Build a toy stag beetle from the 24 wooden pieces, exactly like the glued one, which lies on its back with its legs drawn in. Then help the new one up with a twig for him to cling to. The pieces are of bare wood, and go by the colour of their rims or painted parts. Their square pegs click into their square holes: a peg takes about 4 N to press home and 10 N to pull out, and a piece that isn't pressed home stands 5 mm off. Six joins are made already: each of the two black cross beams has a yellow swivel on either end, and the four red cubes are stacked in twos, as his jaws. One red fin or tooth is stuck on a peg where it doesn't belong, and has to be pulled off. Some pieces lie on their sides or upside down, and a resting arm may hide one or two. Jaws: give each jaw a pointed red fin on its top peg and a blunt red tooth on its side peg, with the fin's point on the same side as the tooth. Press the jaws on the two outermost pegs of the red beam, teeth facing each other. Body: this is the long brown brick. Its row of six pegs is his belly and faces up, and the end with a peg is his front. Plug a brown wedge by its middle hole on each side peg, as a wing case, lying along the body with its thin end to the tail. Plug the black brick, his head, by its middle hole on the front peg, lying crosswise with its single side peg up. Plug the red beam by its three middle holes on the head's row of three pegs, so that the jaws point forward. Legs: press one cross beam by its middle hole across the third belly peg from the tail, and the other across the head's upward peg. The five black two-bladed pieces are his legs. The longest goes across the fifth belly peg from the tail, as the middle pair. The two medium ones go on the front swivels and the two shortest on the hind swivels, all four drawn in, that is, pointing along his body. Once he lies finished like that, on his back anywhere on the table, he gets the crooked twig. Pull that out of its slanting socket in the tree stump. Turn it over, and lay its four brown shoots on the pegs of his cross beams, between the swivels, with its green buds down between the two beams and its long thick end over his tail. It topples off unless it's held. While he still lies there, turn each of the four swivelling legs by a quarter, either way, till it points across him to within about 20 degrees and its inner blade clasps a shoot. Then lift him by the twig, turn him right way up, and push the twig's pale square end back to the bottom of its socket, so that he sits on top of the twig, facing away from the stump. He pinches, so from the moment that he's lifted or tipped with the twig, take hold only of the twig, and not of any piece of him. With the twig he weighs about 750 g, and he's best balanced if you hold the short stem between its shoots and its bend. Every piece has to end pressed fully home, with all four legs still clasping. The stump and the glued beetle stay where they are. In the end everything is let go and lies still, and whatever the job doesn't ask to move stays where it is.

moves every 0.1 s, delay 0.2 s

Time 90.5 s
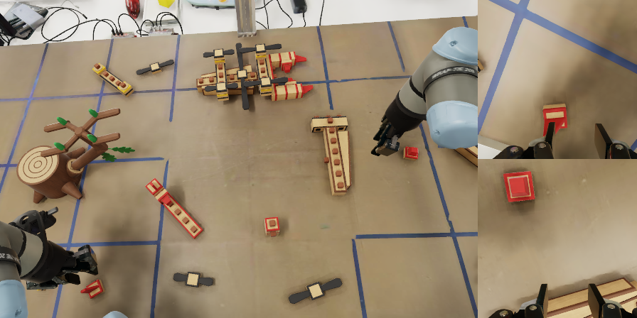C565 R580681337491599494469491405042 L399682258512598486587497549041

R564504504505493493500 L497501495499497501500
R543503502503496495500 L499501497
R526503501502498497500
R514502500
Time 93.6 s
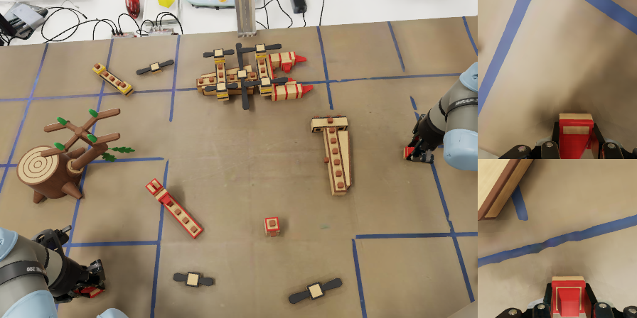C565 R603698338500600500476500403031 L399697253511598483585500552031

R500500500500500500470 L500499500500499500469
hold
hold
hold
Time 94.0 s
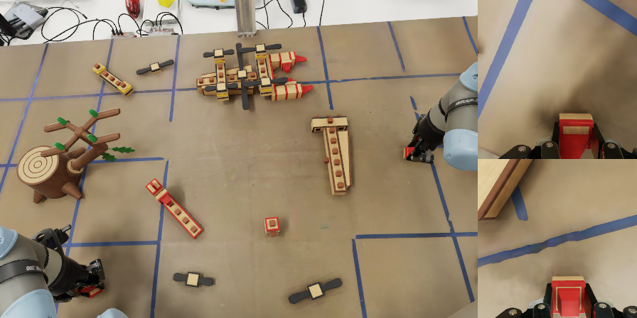C565 R603698338500600500476500403031 L399697253511598483585500553031

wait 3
L500492500
L500483500
L508469506501498500490
L515456512501496500490
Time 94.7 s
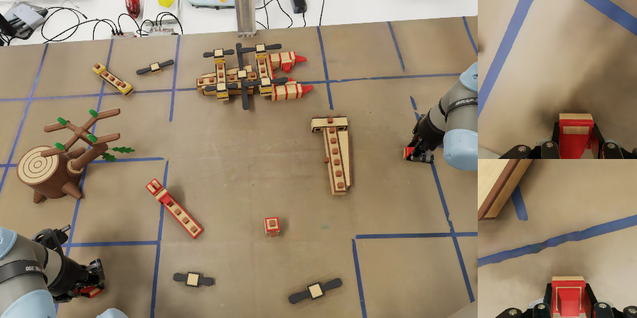C565 R603698338500600500476500403031 L399696253511598483585500553031

L537452527501490501490
L556451540501484501490
L572453551501478501490
L583455557501474501490
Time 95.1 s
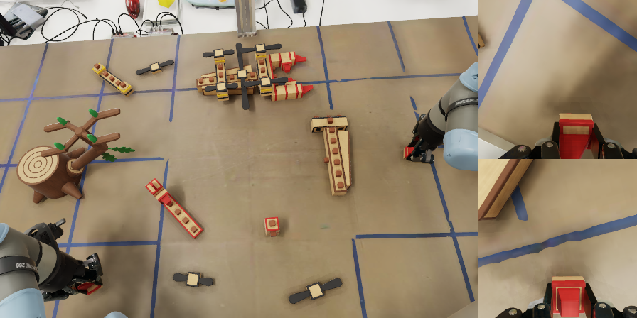C565 R603698338500600500476500403031 L404686257511598484582500557031

L592458558501470501490
L597461557501467501490
L603467553501465501490
L607472548500464500490
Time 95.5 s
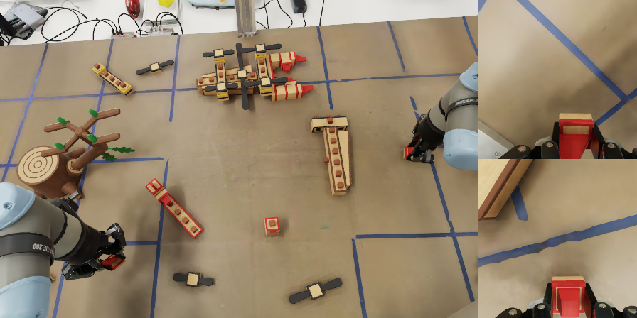C565 R603698338500600500476500403031 L424675271513598488567500574031

L612479541500463500490
L616485535500463499490
L618492527500463499490
L620497521500464498490
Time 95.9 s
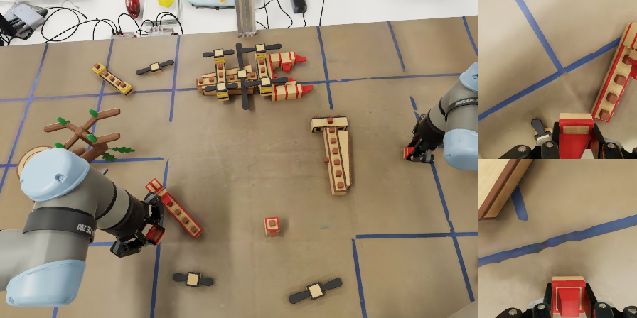C565 R603698338500600500476500403031 L449669283516599493541500591031

L620503514500466498490
L619507509499468498490
L610510505499473498490
L600511502499477498490
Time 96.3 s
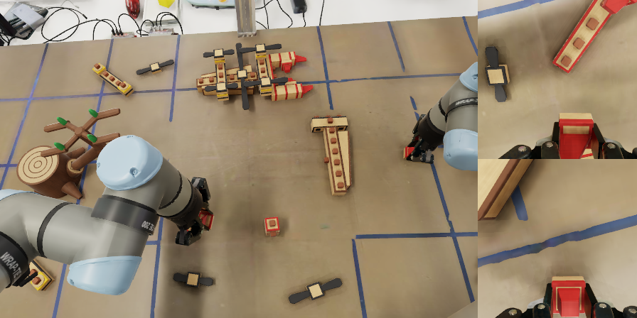C565 R603698338500600500476500403031 L477668288518598498513499599031

L582510500499483498490
L566509500500487499490
L545506499500492499490
L528504500500495500490
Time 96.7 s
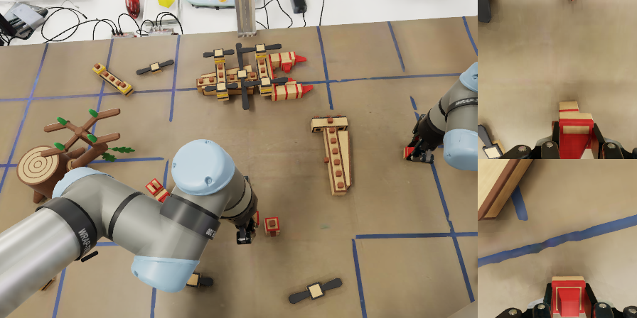C565 R603698338500600500476500403031 L500671289520598501494500600031

L516503500
L508502500
L504501500
L502501500
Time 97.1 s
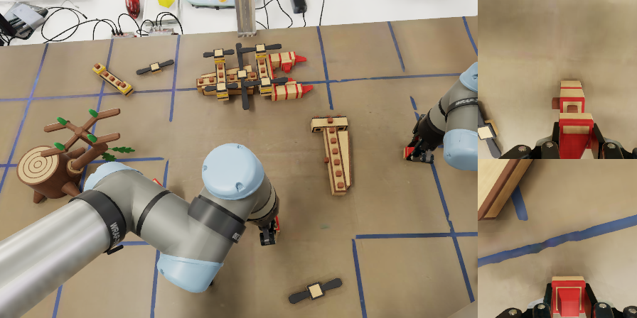C565 R603698338500600500476500403031 L506671289520598502490500600031

hold
hold
hold
hold
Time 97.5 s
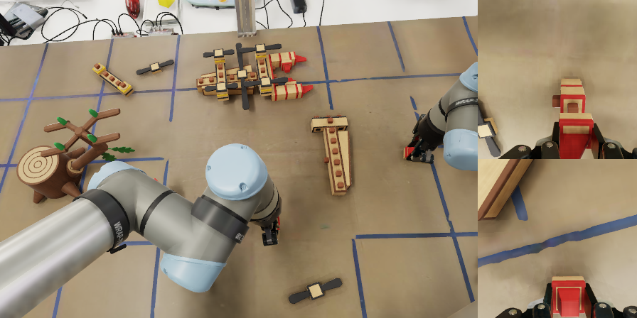C565 R603698338500600500476500403031 L507672289520598502490500599031

hold
L500504500
L500507500
L500511500
L500514500
L499516500
L499516500
L499513500
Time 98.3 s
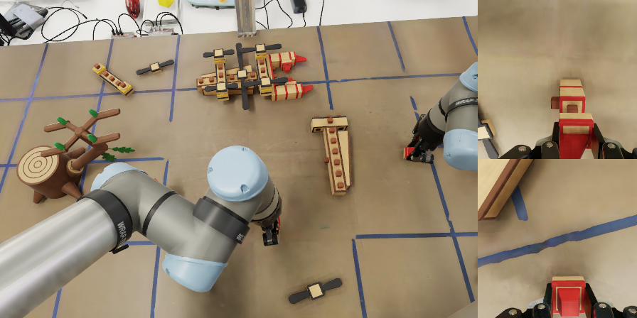C565 R603698338500600500476500403031 L507674289520598502490500599031

L499511500
L499508499
L499506499
L499505499
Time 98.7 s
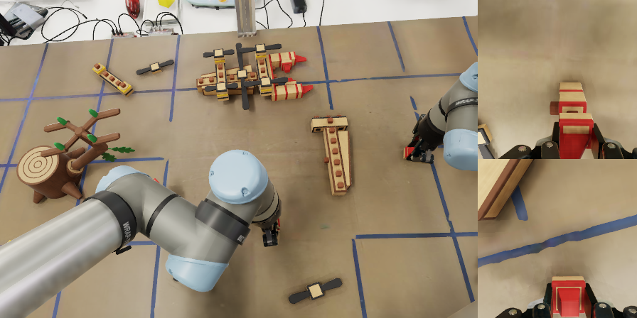C565 R603698338500600500476500403031 L507677289520598502490500600031

L499505499
L499504500
L500503500
L500502500
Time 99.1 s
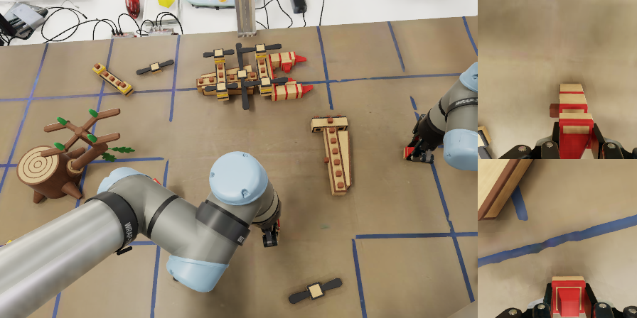C565 R603698338500600500476500403031 L507678289520598502490500600031

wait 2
L499502500
L499503500
L499505500
L499506499
L500507499
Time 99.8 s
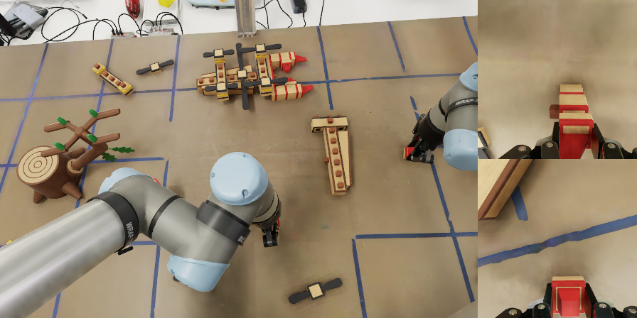C565 R603698338500600500476500403031 L507679289520598502490500600031

L500507499
L500506500
L500504499
L499503499
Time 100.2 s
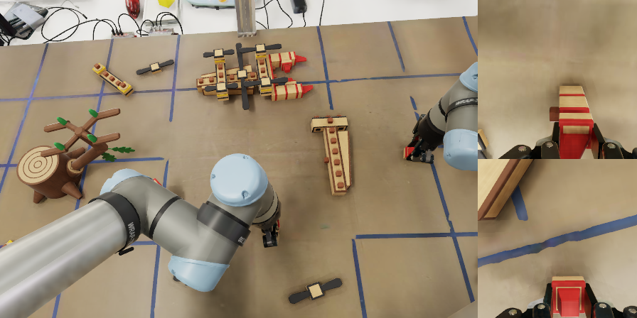C565 R603698338500600500476500403031 L507680289520598502490500600031

L499502499
hold
hold
hold
hold
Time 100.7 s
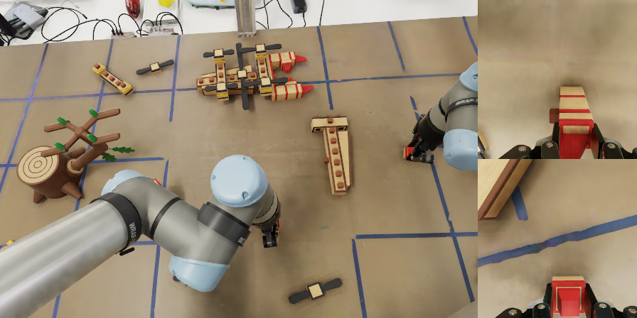C565 R603698338500600500476500403031 L507681289520598502490500600031

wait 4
R500492500 L500492500
R500484500 L500483500
R496471497501502502490 L510472505498497498490
R492459494503504504490 L520463511495493495490
R475455478508510511490 L544470523486483489490
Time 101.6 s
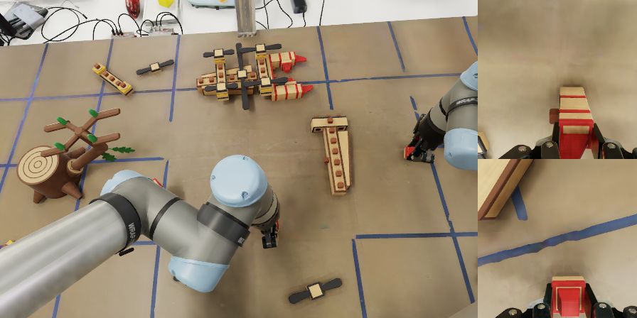C565 R602696338500600500476500403031 L507679289520598501490501599031

R460454464513517518490 L564480534478474483490
R445456450517524527490 L578490541468466480490
R436457442519529535490 L586498545461462478490
R432458439519530539490 L589501546456461479490
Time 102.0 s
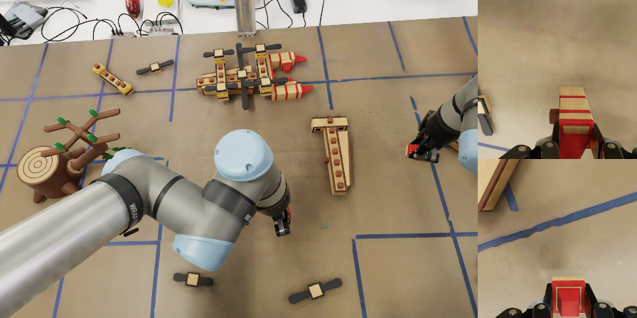C565 R596685333490599507467504406031 L518673294530595493476515596031

R430459439518530541490 L590502547452461480490
R436463444515526537490 L584503544455466484490
R442467450512522533490 L578503542458471487490
R453474459508516526490 L565502535467479491490
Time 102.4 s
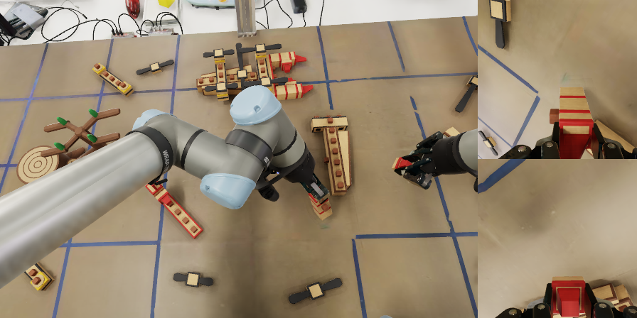C565 R580675318464589528443503418031 L539674305551581473454552572031

R462479467506512519490 L553502529474485493490
R474486477504507512490 L536501520483491496490
R484492486502504507490 L523501512490495497490
R491496492501502504490 L513500506495497499490
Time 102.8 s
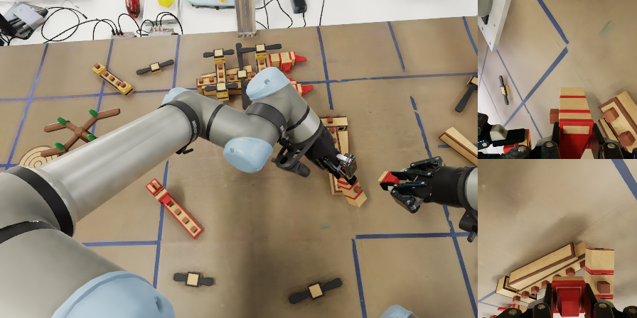C565 R569668308451578539433495426031 L554674313563568463449572546031

R495498496 L507500503
R498499498 L504500501
L502499501
hold
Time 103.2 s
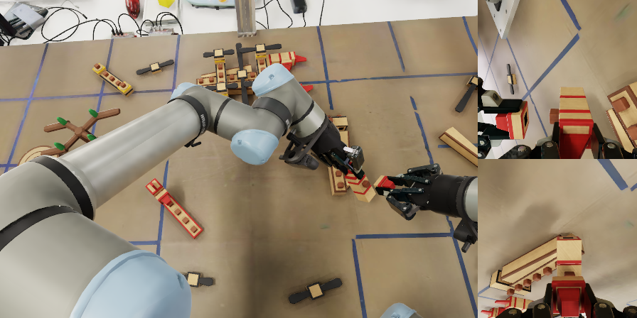C565 R567667306449576541432494427031 L557675315564566461448575542031

hold
hold
hold
hold
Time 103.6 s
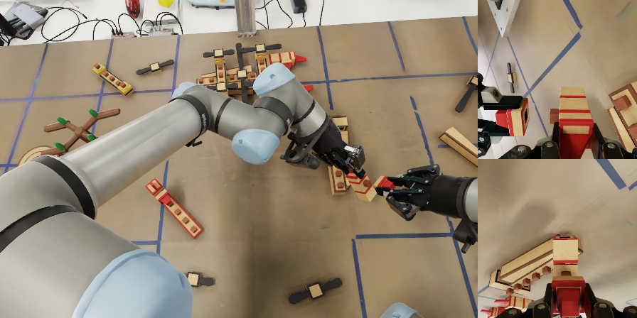C565 R567667306449575541432493427031 L557674315564566462448575542031

R498503502
R496506504
R494509505501499500490
R492510506
R492511506
R492511506
R493509505
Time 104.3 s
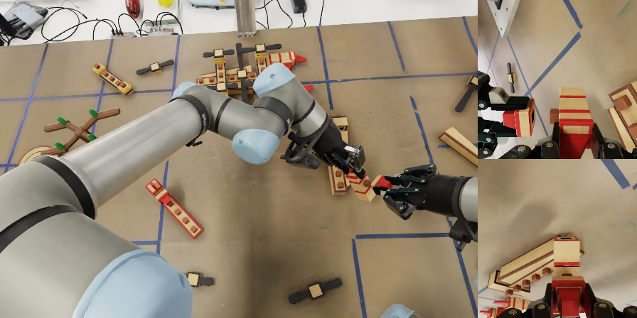C565 R566669307449575541432494427031 L557674315564566462448575542031

R494508504
R495506503
R496504502
R497503502
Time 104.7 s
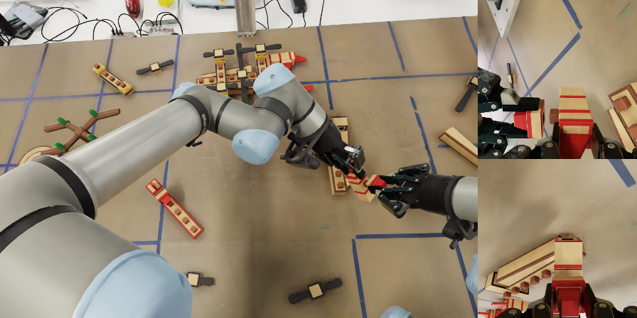C565 R564672309449575541432494426031 L557675315564566461448575542031

R497503501
R497503501
R497503501
R498502501
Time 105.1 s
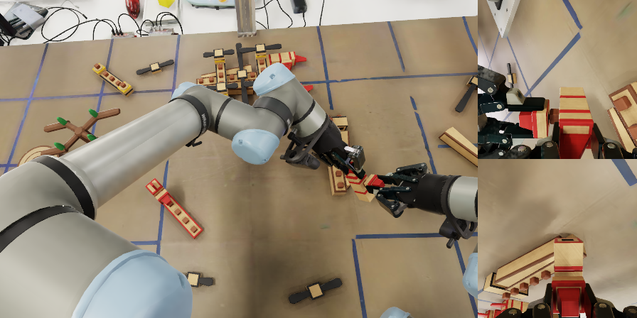C565 R564672309448575541432494426031 L557674315564566462448575542031

R498502501
R499502500
L502500499
L502500498
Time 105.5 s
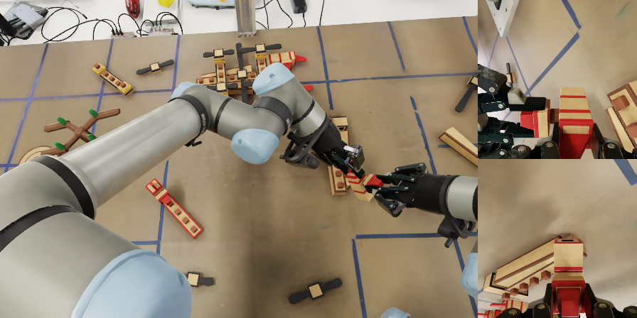C565 R563673309449575541432494426031 L557674315564566462448574542031

L502500498
L502500498
L502500498
R501498498500500501490 L502499499
R502495496 L502499499
R502495496 L502499499
R502496497
R501497498
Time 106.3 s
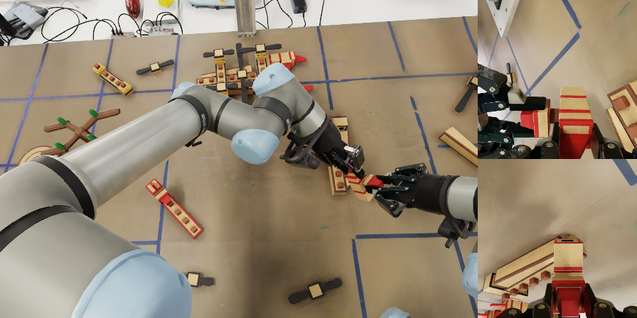C565 R564672309448575541433494426031 L557674315564566462448575542031

hold
hold
hold
hold
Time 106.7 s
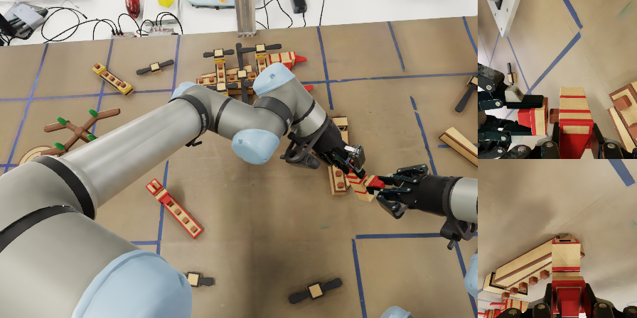C565 R564672308448575541433494426031 L557674315564566462448575542031

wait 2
R500501501
R500501502
R500502502
R499502502
R498502502
R498503502
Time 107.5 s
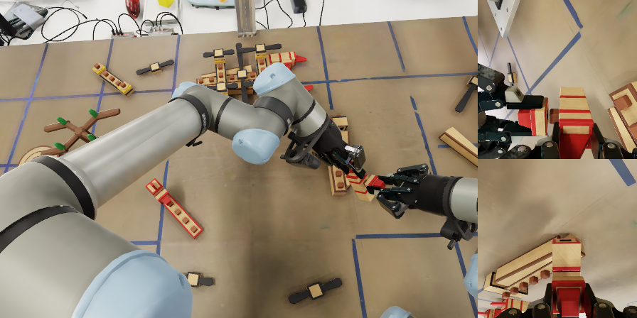C565 R564672308448575542432494427031 L557674315564566462448575542031

R498503502
R498503502
R498503501
R498502500
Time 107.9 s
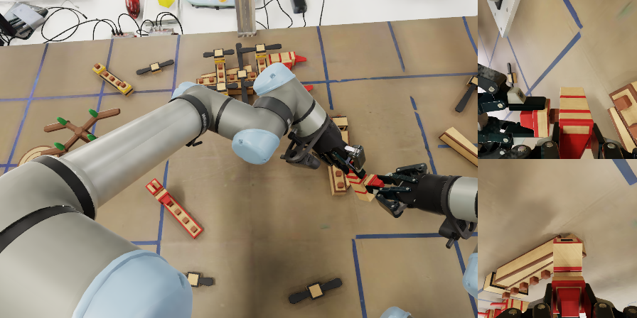C565 R564672309448575542432494427031 L557674315564566462448575542031

R499502500
R499501499
R499501499
hold
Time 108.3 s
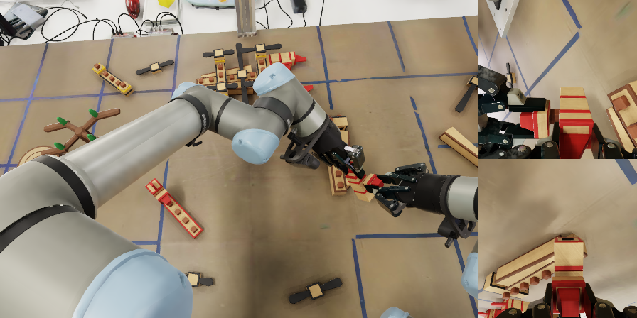C565 R563673309448575542432494427031 L557675315564566462448574542031

hold
hold
R501499497
R503496495
R503496495
R503497496
R502498498
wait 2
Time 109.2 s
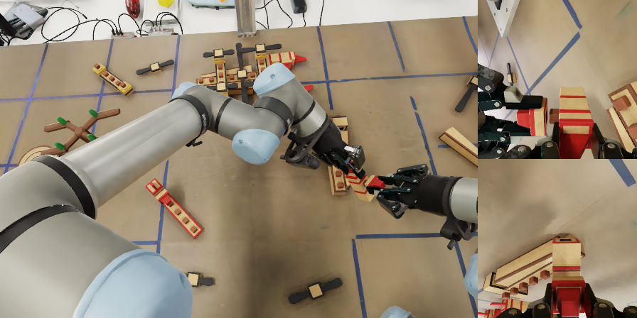C565 R564672308448575541433494426031 L557675315564566462448575542031

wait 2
R499501501
R498502502
R498503502
R497504502
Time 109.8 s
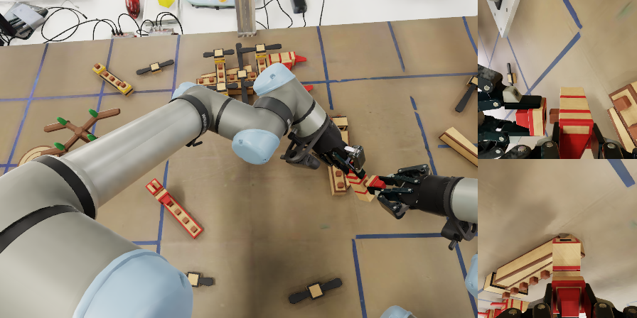C565 R564672308448575542432494426031 L557674315564566462448575542031

R497504501
R497504501
R497504501
R497504501
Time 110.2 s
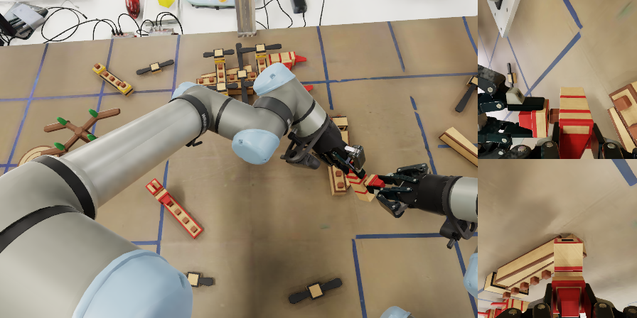C565 R564672309448575542432494426031 L557674315564566462448575542031

R497503500
R497503500
R497503499
R498502499
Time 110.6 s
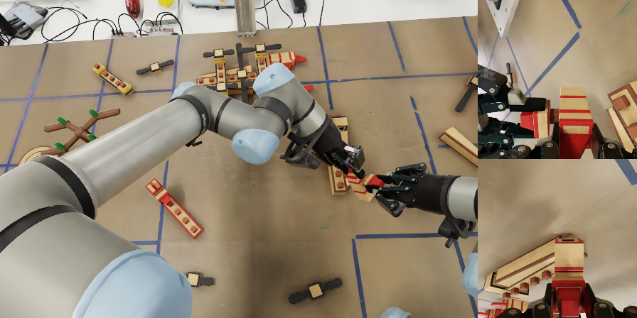C565 R564673309448575542432494427031 L557675315564566462448574542031

R498502499
R500500500 L501499499
L502499499
L502499499
L502499499
L501499499
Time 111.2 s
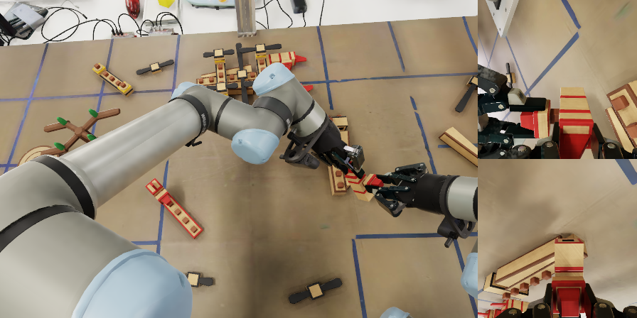C565 R564673309448575542432494427031 L557675315564566462448574542031

L501499499
R501498497
R502496495501500501490
R501496495
R501497496
R500499497
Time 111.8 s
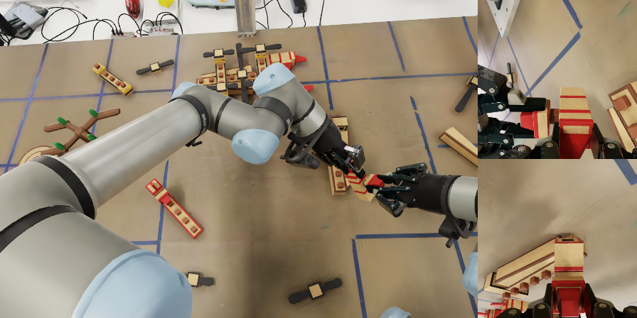C565 R564672309448574542433494426031 L557674315564566462448575542031

hold
hold
hold
hold
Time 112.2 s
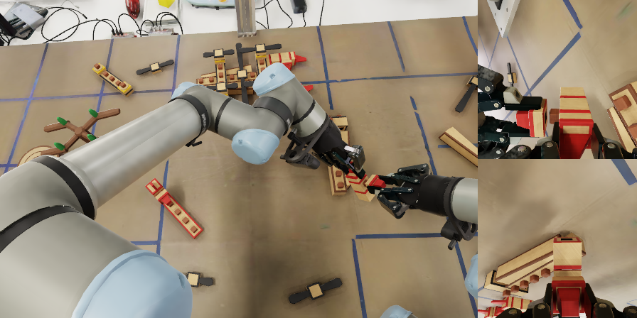C565 R564671308447574542433494426031 L557674315564566462448575542031

R498502500
R498502500
R497503501
R497503502
R497503502
R497503502
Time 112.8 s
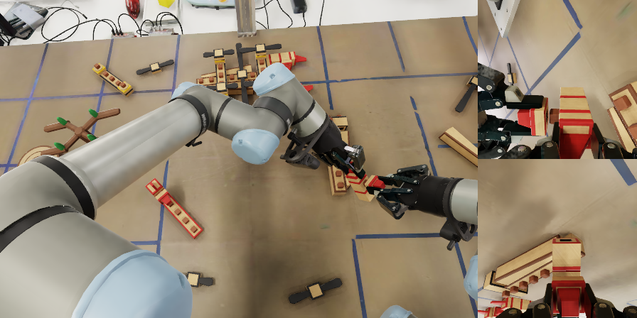C565 R564672308447574542432494426031 L557674315564566462448575542031

R497503502
R498503502
R498503501
R499502501
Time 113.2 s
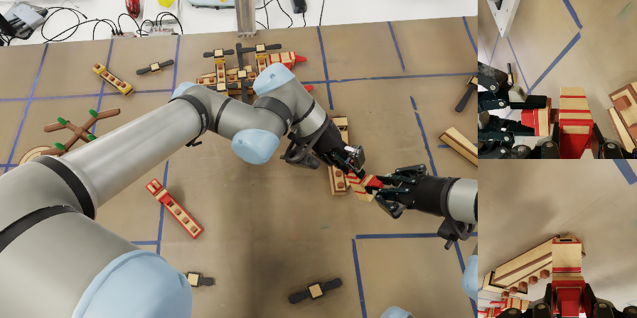C565 R563673309447574542432494426031 L557674315564566462448575542031

hold
hold
hold
R499501500
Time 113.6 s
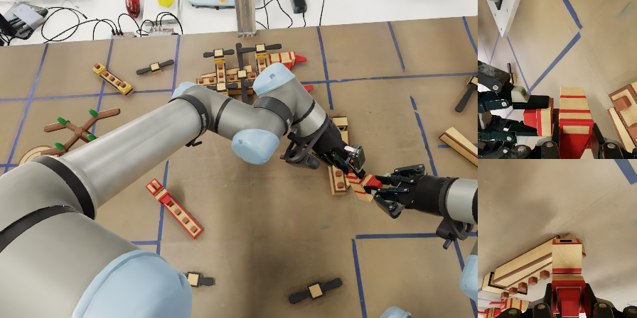C565 R563673309447574542433494426031 L557674315564566462448575542031

R498502501
R498503501
R497504502
R496505502
R496505503
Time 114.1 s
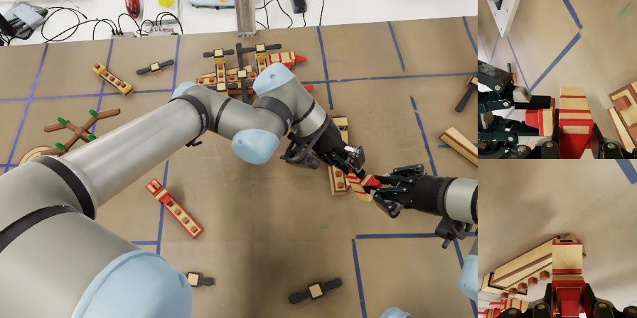C565 R563674309447574542433494426031 L557674315564566462448575542031

R497504502
R498503501
R498501500
R499501500
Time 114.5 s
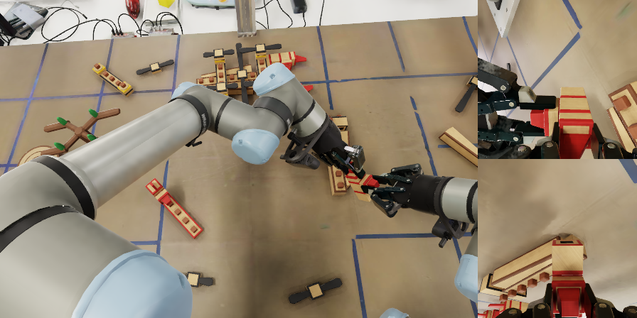C565 R562675310447574542433494426031 L557674315564566462448574542031

hold
L501500499
L502500499
L502499499
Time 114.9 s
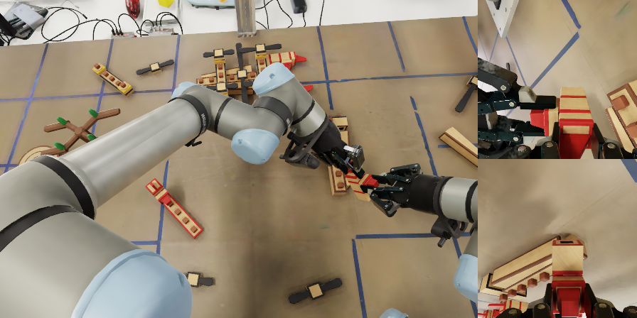C565 R562675310447574542433494426031 L557675315564566462448574542031

R500500499500500500514 L502499498
R500499499500500500511 L502499498
R500499499500500500511 L502499498
R500500499500500500511 L502499498
R505493495500500500508 L501500499
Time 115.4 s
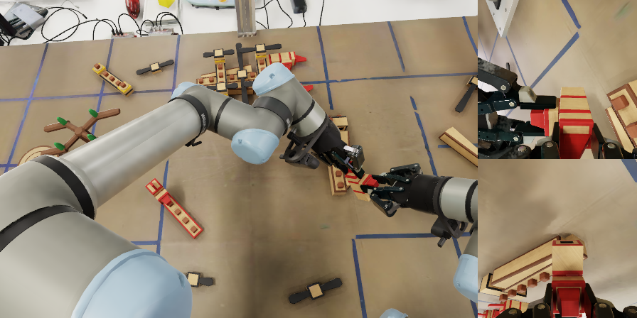C565 R562675310448574542432494426033 L557674315564566462448575542031

R509487492
R525480493 L488497497505505499490
R539474496 L477494494510510498490
R559484515 L458489489520521496490
